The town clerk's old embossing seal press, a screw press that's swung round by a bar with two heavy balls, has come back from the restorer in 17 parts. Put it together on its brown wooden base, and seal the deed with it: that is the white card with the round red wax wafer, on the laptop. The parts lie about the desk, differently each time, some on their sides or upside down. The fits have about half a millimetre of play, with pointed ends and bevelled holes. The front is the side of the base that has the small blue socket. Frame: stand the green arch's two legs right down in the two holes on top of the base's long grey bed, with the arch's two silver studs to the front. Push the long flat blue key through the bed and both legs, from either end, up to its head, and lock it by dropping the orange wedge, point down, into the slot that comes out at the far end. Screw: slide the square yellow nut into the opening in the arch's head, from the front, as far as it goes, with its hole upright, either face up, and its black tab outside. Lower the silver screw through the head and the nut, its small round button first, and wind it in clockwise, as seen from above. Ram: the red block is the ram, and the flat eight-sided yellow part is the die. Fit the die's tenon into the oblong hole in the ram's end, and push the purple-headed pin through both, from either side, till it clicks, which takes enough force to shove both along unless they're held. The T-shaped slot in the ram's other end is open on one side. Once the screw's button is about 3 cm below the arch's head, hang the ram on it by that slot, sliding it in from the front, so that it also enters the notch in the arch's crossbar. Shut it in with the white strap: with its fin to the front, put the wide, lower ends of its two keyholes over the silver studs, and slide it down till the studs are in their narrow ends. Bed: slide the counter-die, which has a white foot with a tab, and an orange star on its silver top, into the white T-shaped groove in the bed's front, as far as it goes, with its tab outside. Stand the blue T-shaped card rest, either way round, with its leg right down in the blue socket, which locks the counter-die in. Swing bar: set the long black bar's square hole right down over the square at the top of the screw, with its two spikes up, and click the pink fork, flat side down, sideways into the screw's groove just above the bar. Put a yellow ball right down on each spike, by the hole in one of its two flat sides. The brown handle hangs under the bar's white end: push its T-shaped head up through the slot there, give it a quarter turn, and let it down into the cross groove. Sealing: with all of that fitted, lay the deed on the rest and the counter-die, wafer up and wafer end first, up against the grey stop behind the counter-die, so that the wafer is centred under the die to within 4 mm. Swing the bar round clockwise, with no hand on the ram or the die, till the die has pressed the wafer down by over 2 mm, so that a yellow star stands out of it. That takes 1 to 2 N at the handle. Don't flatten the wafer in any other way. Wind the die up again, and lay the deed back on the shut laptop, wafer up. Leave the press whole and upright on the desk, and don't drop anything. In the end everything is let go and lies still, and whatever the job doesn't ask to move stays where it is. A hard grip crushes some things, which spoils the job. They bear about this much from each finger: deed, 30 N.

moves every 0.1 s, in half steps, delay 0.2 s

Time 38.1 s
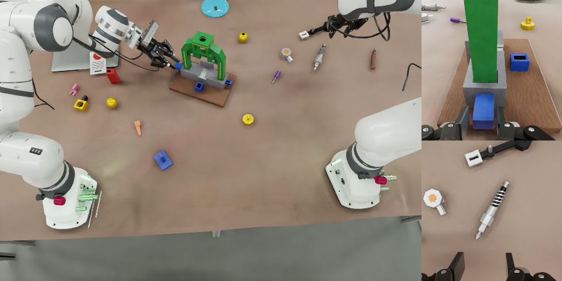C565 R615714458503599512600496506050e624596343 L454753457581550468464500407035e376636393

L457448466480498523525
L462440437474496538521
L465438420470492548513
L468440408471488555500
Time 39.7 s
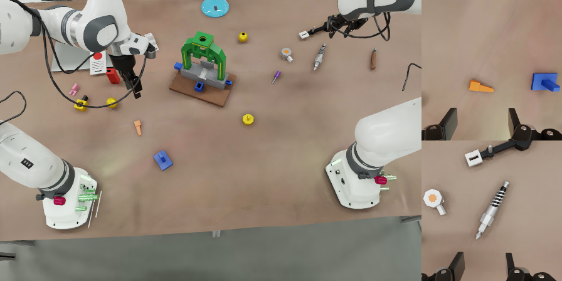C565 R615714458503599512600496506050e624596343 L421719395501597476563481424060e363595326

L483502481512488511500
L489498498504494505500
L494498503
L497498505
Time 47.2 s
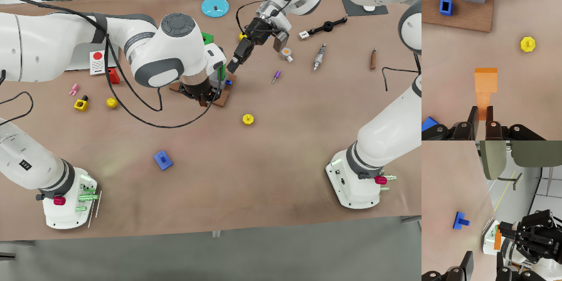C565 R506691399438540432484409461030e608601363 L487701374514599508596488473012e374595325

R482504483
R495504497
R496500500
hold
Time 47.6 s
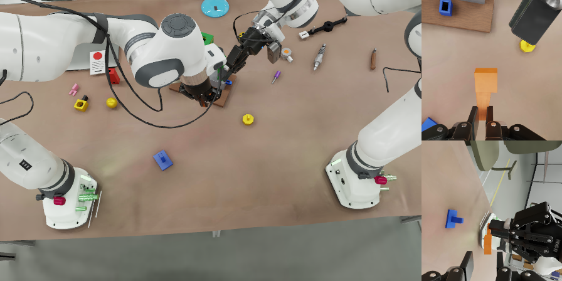C565 R500692393434538435480408467030e608599359 L487701375514599508596488473012e375596325

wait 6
R494504494
R489506491
R477512480
R471516474
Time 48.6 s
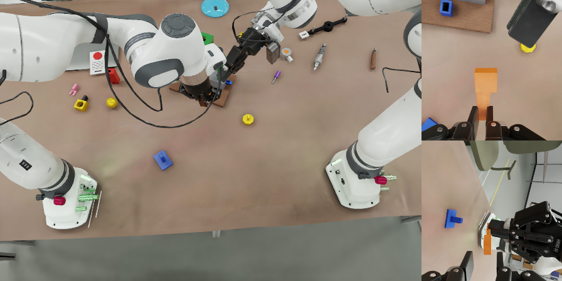C565 R499692393434537435480408467030e608600360 L487701375514599508596489473012e375596325

R469520470501500498500
R470518471
R475514476
R478512478
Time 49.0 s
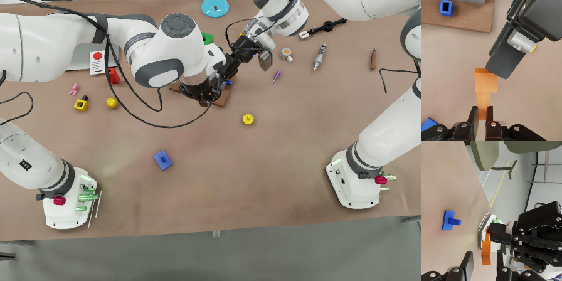C565 R494695388434538435480408467030e606600360 L487701375514599508596489473012e375596325

R486510485
R492506491
R498504496500500500470
R499502497500500500470
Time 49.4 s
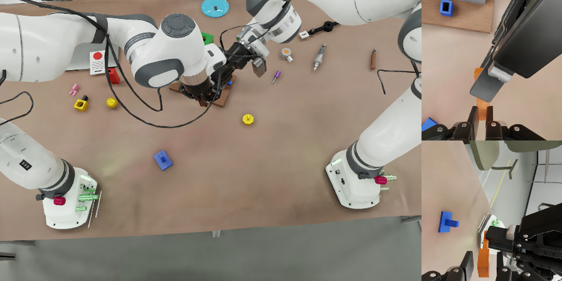C565 R489698383434538435479408467030e604601360 L487701375514599508596489473012e375596325

R501502498500500500474
R500500500500500500484
R500500500500500500488
R500500500500500500488
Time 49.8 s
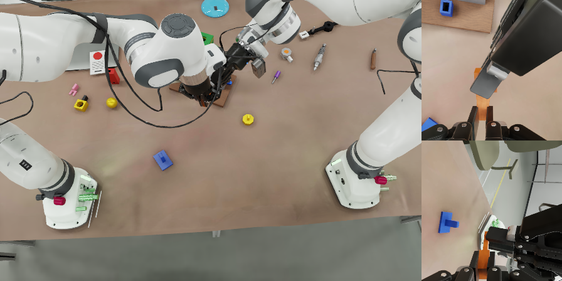C565 R488698383434538435479408467012e604601360 L487701375514599508596489473012e375596325

R500500500500500500488 L500500500500500500514
L500500500500500500512
L498494499500500500512
L498488499
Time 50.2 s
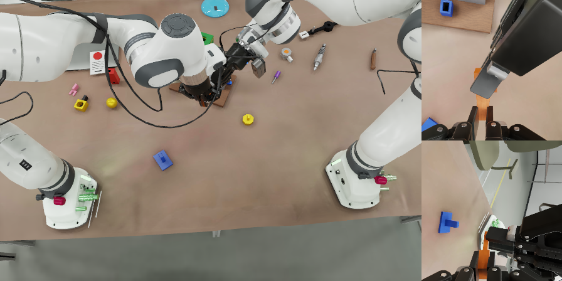C565 R488698383434538435479408467012e604601360 L487701375514599508596489473012e375596325

L498472496
L496460495
L490450497
L488446497
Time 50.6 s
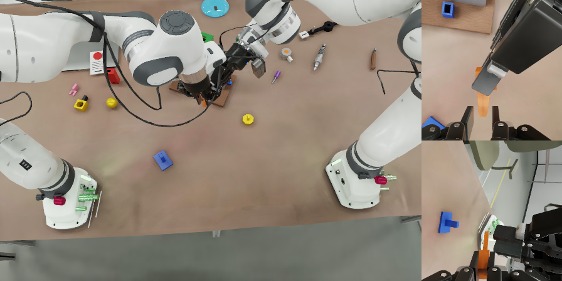C565 R488698383434538435479408467012e604601360 L487697374514599509596489474024e373595323

R501506503 L476456514
R502510504503500499490 L466468527497498501500
R510524522514500496490 L448492555495496501526
R517532535524500495490 L435506569492496502526
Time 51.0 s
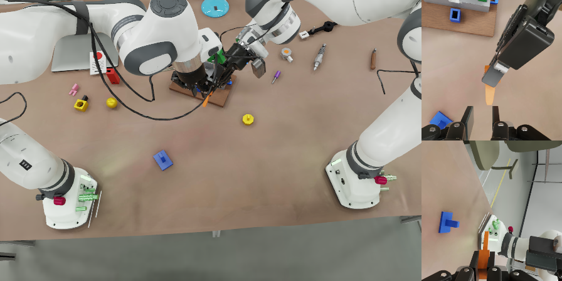C565 R488698383434538435479408467012e604601361 L484687375514599509596489474024e370595319

R527540557538500490490 L420520583492494502522
R534546573549500487490 L414524585495494501513
R540548587559502486490 L408526579495494501500
R540548590562502485490 L403526576493494500500
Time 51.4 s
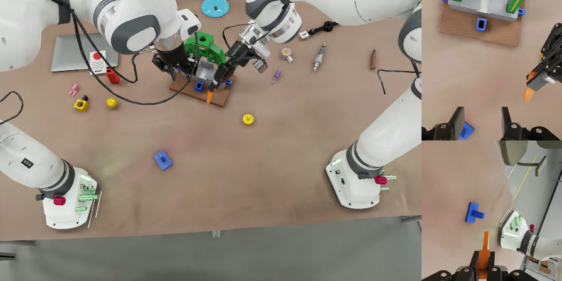C565 R492706393437555446474419448012e604600360 L467689392511599505597490479048e367595319

R543550594563502483490 L397526570493496500500
R541548593563502483490 L396526565493496500500
R540550590560502484490 L395526555495494501500
R541552586559502486490 L390526550494494503500
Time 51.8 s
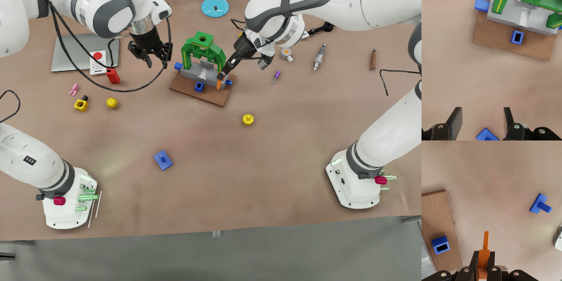C565 R501716414444580479466454418012e605599356 L446694409509600501598491484050e365595321

R528554572546500487490 L386528543494494503500
R523558557536500490490 L383528539492494502500
R511554536522500494490 L379530530494494503500
R507546520513502498490 L379528525494492503500
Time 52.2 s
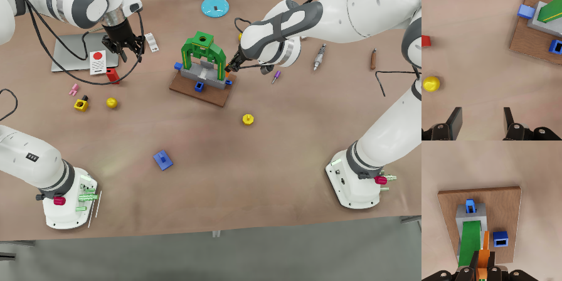C565 R508726429451587510463489408012e603600357 L425699418507600497599492490050e363594322

R497530505 L378528515495492501500
R497518505 L375530509493494500500
R498506503 L375532497494494503500
L378532492494494503500
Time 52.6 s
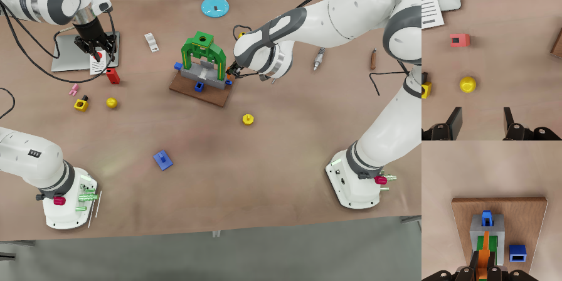C565 R510736434454587519462500408012e597604365 L395706424506600492600494497050e361594323

L383530483494494503500
L382530476492492502500
L399526474494494503500
L416524477495496501500
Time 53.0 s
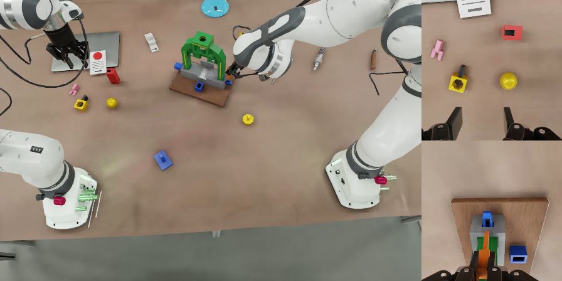C565 R510737435454587519462500407012e597605366 L368713421504599487600497503050e359594323

L447516483
L465512489499498502500
L488506497
hold
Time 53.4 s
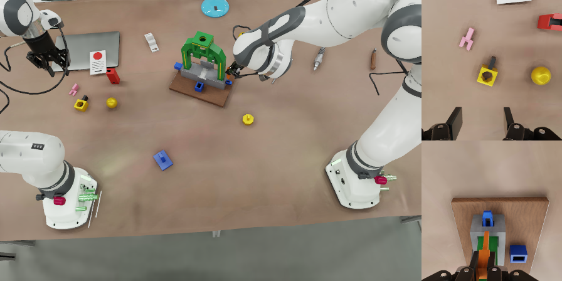C565 R510737435454587519462500407012e597605366 L352717417503599483600498507050e357594323

hold
hold
R501504498
R501508498
R500512500
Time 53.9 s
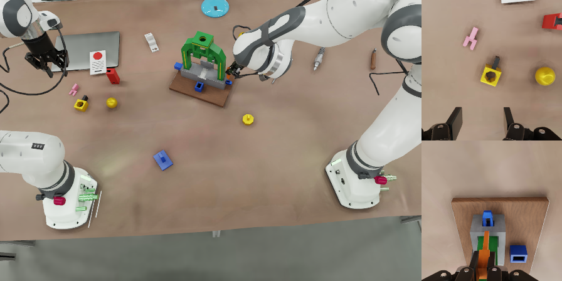C565 R510737435454587519462500407012e597605366 L351717416502599483600499507050e357594322

R499516502
R498512503501500503490
R499512502
R498512503
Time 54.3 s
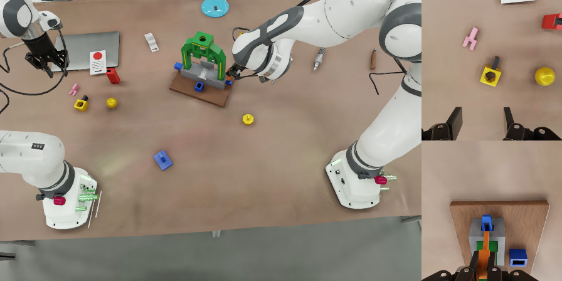C565 R510739434454587519462500407012e596605367 L351717416502599483600499507050e357594322

R497512501
R497512501
R497512501
R498512503
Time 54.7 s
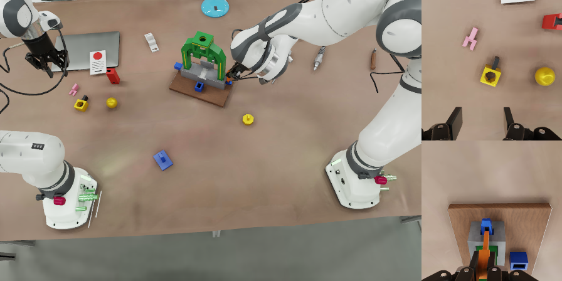C565 R510741434453586519462500407012e596607371 L351717416502599483600499507050e357594323

R498514503
R497514501
R497512501
R496512502
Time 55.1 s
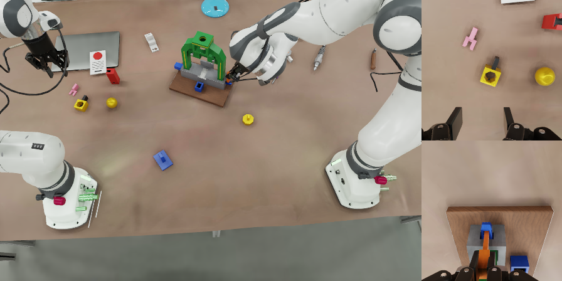C565 R510744434453586519462500407012e595608373 L351717416502599483600499507050e357594323

R496512502
R499512502
R499514502
R497514501
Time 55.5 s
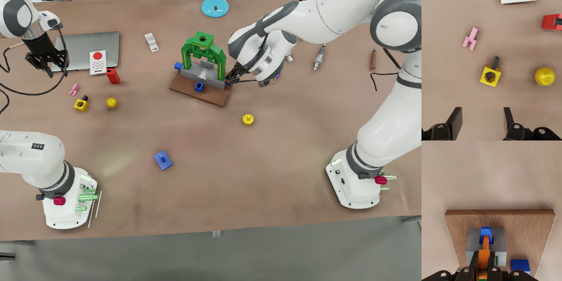C565 R510746434453586519462500407012e595610377 L351717416502599483600499507050e357594323

R496512502
R499512502
R499508502
R499506502
